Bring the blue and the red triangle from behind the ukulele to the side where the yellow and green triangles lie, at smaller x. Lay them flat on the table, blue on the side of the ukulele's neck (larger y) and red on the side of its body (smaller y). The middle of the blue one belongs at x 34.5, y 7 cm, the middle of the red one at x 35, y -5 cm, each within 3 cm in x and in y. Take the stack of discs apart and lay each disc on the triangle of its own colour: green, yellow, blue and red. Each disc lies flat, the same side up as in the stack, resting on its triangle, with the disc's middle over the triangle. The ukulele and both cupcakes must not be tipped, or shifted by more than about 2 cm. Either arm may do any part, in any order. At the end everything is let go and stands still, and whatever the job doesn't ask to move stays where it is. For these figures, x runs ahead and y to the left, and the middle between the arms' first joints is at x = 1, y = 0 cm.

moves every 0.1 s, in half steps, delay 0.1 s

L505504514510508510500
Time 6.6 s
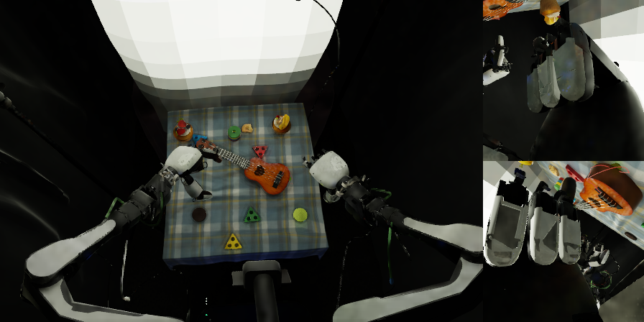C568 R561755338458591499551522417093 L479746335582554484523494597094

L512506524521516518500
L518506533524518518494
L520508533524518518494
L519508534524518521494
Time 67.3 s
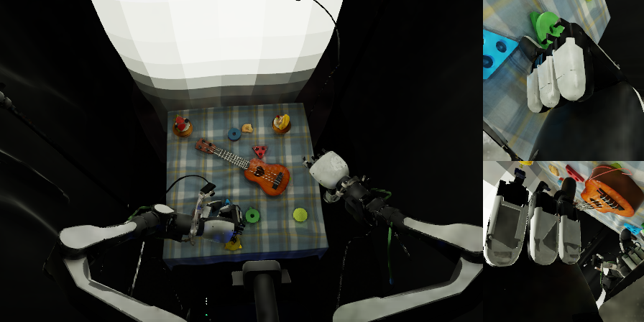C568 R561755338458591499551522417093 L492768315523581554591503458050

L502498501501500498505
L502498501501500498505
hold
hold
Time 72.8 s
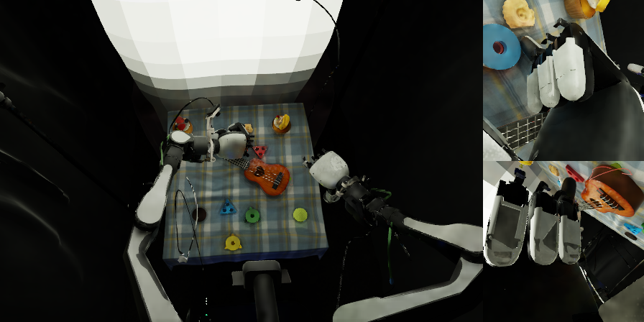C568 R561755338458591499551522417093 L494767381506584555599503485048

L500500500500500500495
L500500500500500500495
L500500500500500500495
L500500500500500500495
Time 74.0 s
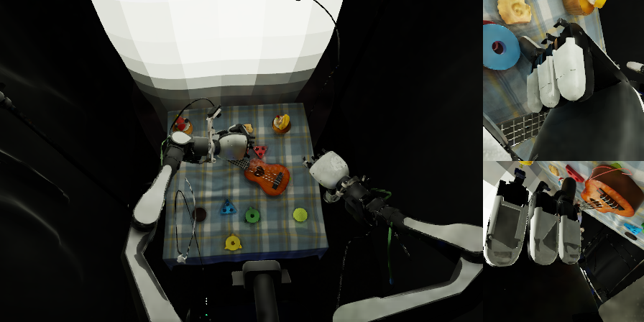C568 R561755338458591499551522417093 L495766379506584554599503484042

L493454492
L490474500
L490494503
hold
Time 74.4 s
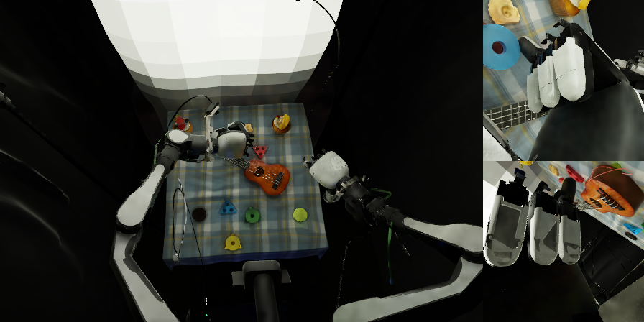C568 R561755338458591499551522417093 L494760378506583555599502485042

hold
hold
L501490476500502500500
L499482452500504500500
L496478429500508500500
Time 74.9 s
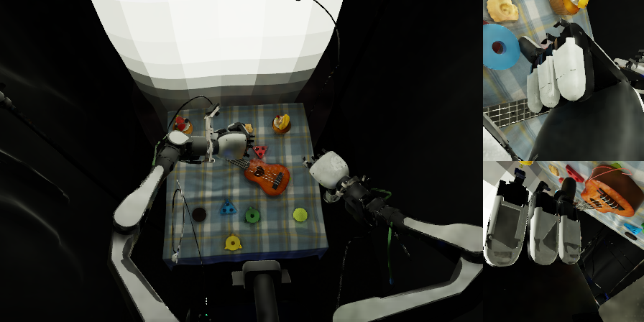C568 R561755338458591499551522417093 L496759374508584554599502483042

L488480423500508500500
L485486436500506500500
L488492436500508500500
L489494432502508501500
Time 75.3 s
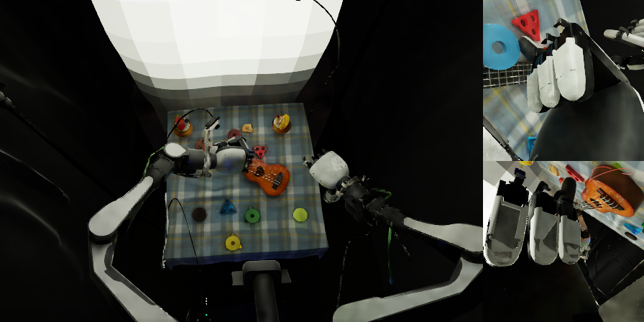C568 R561755338458591499551522417093 L495756363510583554598502478042

L492498427499510502500
L492502424497508500500
L492504424500508500500
L491506426499508502500
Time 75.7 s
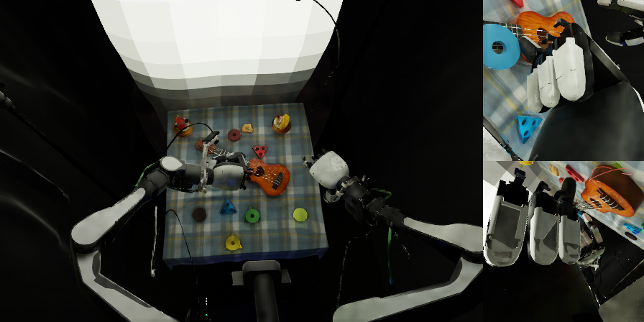C568 R561755338458591499551522417093 L495756348514583554596502471042

L492510424499508502500
L492510431499508502500
L492512437497506500500
L494508455497504500500
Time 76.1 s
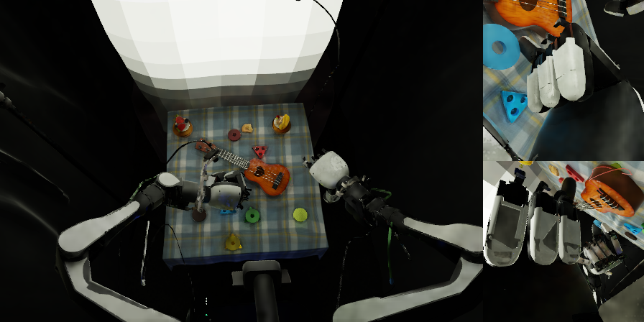C568 R561755338458591499551522417093 L494758334517583553594502465042

L493508462499504502500
L496506469
L496506472499502502500
L498506476
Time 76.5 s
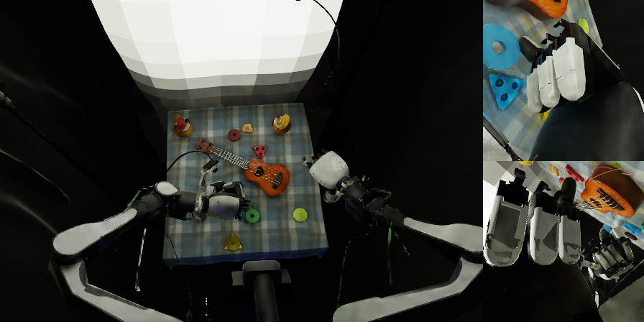C568 R561755338458591499551522417093 L494759328518583552593503463042

L497504480500502500500
L498504483
L496504485
L498502483500502500500
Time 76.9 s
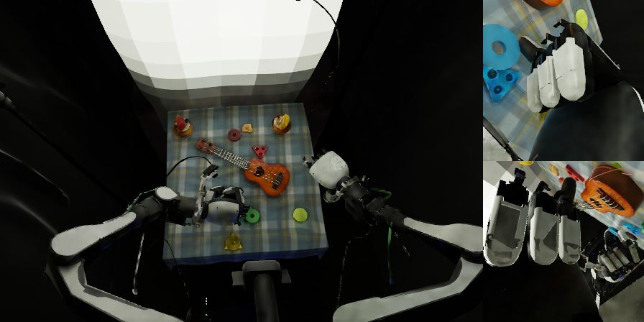C568 R561755338458591499551522417093 L494760325519583552593503462042

L498502486
L499502492
hold
hold
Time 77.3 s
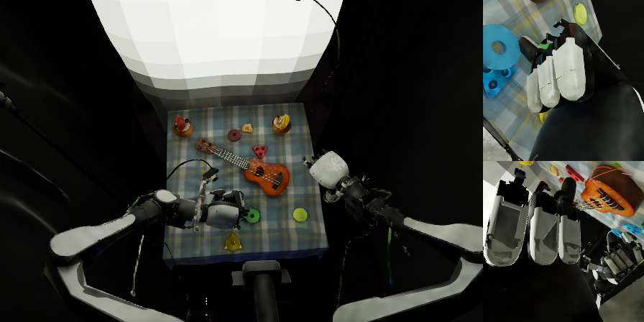C568 R561755338458591499551522417093 L494760323519583552592503461042

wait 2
L491506486
L485512474
L486514475
L490514477
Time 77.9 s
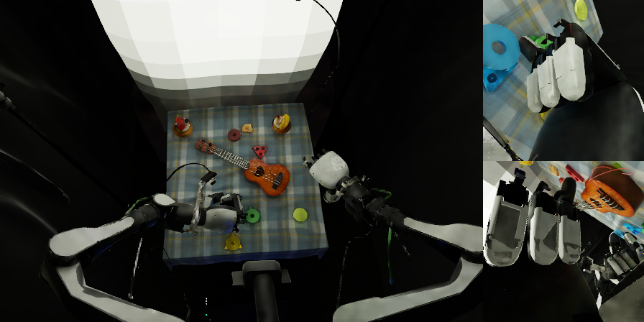C568 R561755338458591499551522417093 L492762320519583552592503461042

L492514481
L491516478
L494510485
L496510492
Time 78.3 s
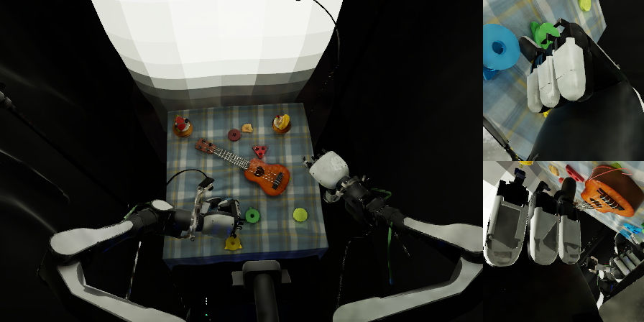C568 R561755338458591499551522417093 L491764317519583552592503462042

L498512499
L500514500
L501514498
L501512498
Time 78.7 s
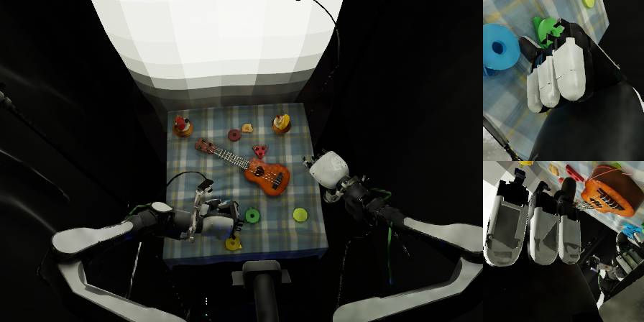C568 R561755338458591499551522417093 L490766317519583553592503462042

L501508498498502499515
L502504501498500499515
L500502503500500500509
L500500500500500500507
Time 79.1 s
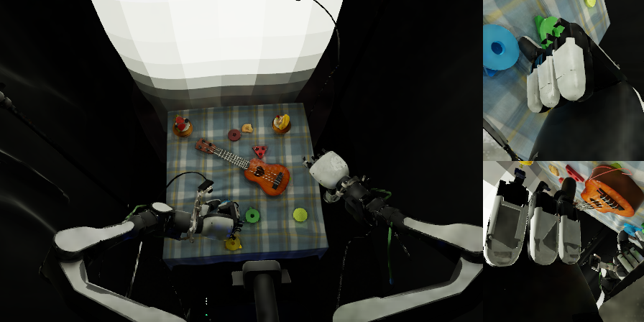C568 R561755338458591499551522417093 L490767317519583552592503462046

L500500500500500500506
L500500500500500500505
L500500500500500500505
L500498500500500500507
L500496500500500500507
L502496501500500500506
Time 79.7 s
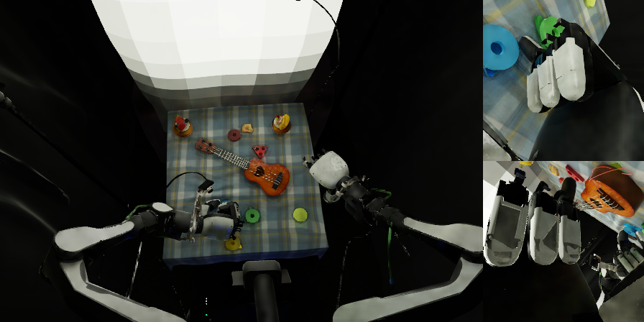C568 R561755338458591499551522417093 L490767316519583552592503462049

L502496501500500500505
L500498500500502500505
L502498501500502500505
L502498501500500500505
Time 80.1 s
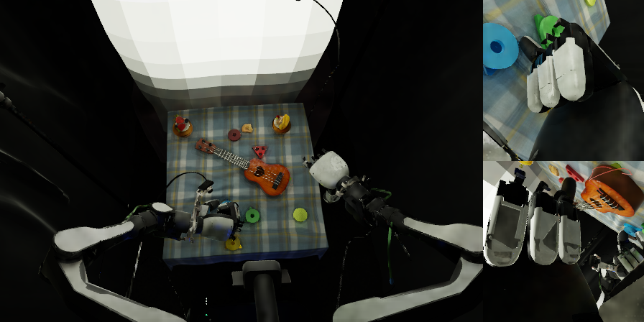C568 R561755338458591499551522417093 L490767316519584552592503461050

L502498501500500500505
hold
L500486503500500500506
L500476503500500500506
L502458504503500500506
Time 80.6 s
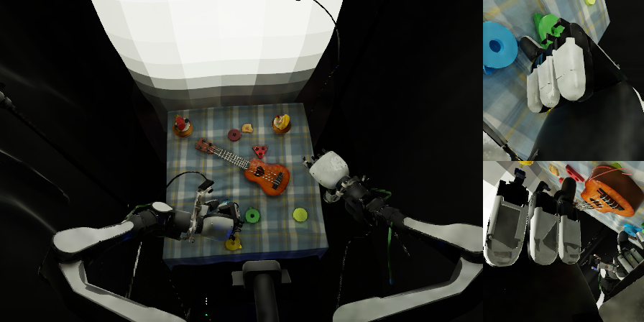C568 R561755338458591499551522417093 L490765316519584551592503461051

L500448503503500500505
L513452530500496500494
L522462557496490502494
L529468564499490502500
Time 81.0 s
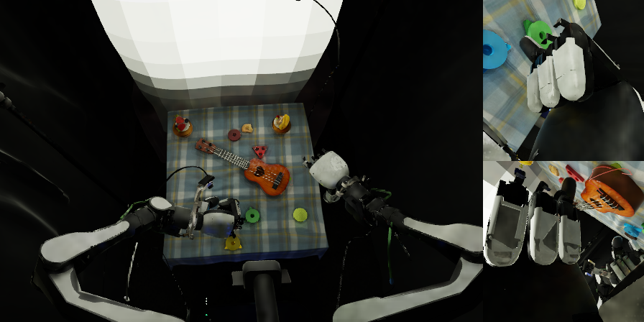C568 R561755338458591499551522417093 L491758319515586548593503464051

L533476562495486504489
L534486561490482507489
L540488570490482507484
L546488575491484506488
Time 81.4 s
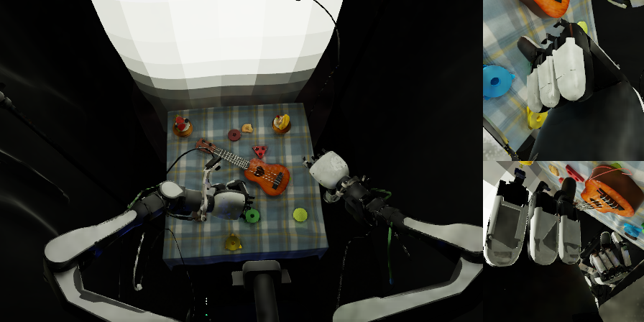C568 R561755338458591499551522417093 L496756330504591541597507475039

L544490571494486505493
L547490570494486505489
L546492572491486506490
L546492569492488504493
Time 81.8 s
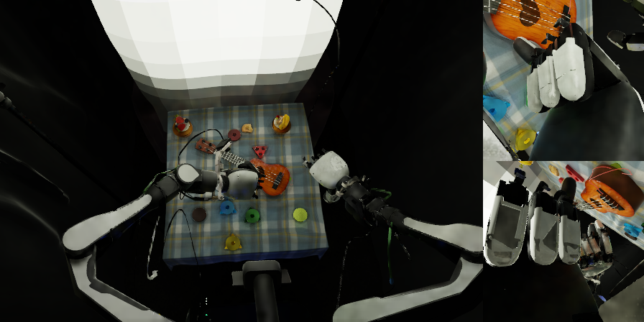C568 R561755338458591499551522417093 L502756343495594534598511486026

L547492570492488504489
L547494570491486506490
L547492568491488506494
L544496558491486506493
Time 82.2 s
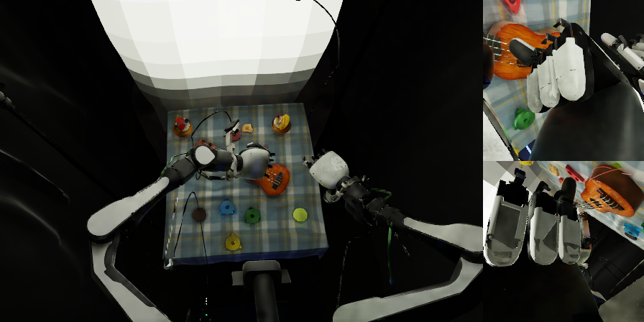C568 R561755338458591499551522417093 L506755355488596527599514495016

L538500549490486507494
L531502536491490506500
L526508522496496502500
L518516513499498502500
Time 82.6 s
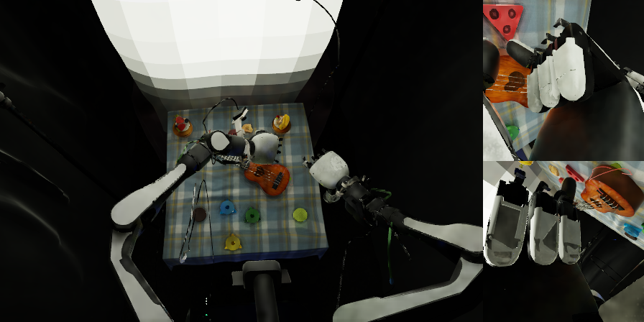C568 R561755338458591499551522417093 L511756363482597519598518503009

L510520510498498503500
L507520508
L507516508497498500500
L506516505
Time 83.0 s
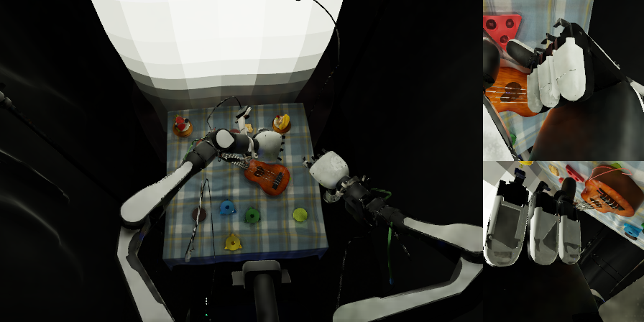C568 R561755338458591499551522417093 L513759365481597517598519504008

L505516506497498500500
L504516505498498503500
L503510502
L504504501
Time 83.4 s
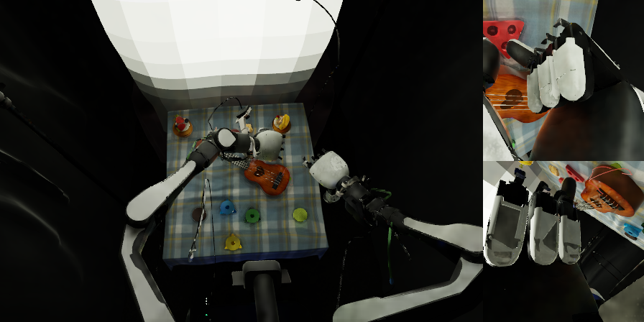C568 R561755338458591499551522417093 L514761366480597517598520505008

hold
hold
hold
hold
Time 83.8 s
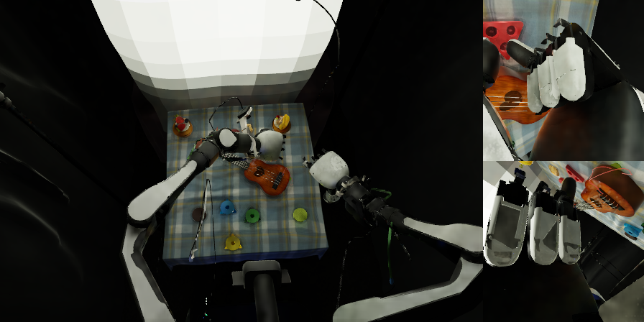C568 R561755338458591499551522417093 L514762366480597516598520505008

L500516500
L497530500
L496534499
L498528499
L500518500
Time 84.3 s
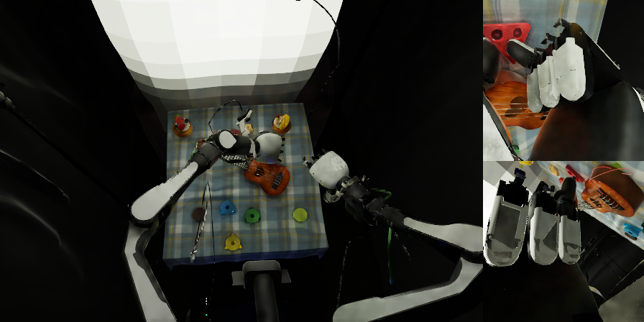C568 R561755338458591499551522417093 L513767366479597516598520504008

L503514500
L493508512
L486508522
L478508533
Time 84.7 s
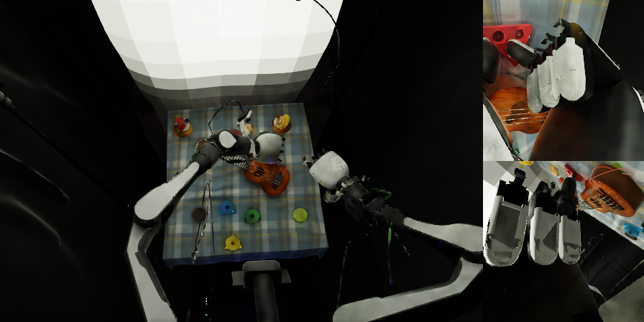C568 R561755338458591499551522417093 L514767367481597516598519504008

L470506543
L467506548
L464508551
L475508534
